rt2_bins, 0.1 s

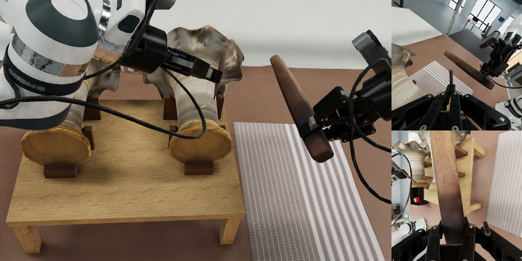R 426 -304 318, 1 68 -73, 10 -73 -68, 42. L 523 -135 366, 9 -88 -46, -80 -34 49, 6. Camera -13 -26 812, 67 -11 -74, -7 -99 9

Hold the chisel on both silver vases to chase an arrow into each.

0 128 129 119 119 129 126 250 125 128 128 128 135 129 255
